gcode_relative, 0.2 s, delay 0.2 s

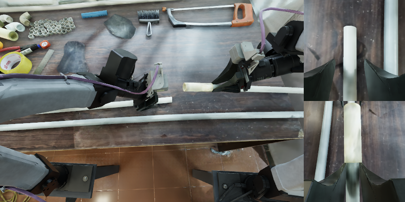R 294 -186 91, -10 90 -42, 99 11 -1, 21. L 269 4 24, 9 -80 -59, -99 -12 1, 47. Camera 59 -8 540, 37 5 -93, 5 -100 -3

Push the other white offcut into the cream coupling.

T1 G91 G1 X0.0 Y0.0 Z0.0 A0.0 B0.0 C0.0 S0.0
T2 G91 G1 X-0.7 Y0.5 Z-0.2 A-0.2 B-0.3 C-0.5 S48.0
